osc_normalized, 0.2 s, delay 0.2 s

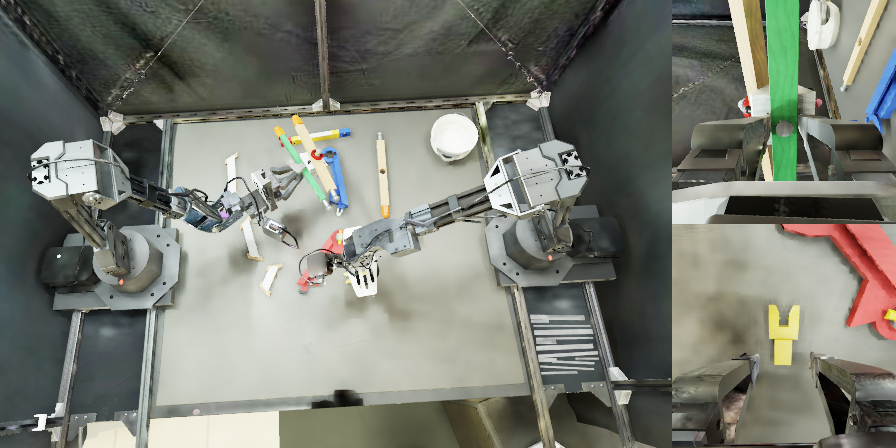R -47 -60 40, 0 0 -100, 99 13 0, 39. L 167 64 153, 48 -87 -6, -3 5 -100, 20. Camera -283 1 1022, 34 -1 -94, -5 -100 -1

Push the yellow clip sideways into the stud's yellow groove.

[0.000, 0.000, -0.031, 0.003, 0.001, -0.008, -0.23, 0.000, 0.000, 0.000, 0.000, 0.000, 0.000, 1.00]
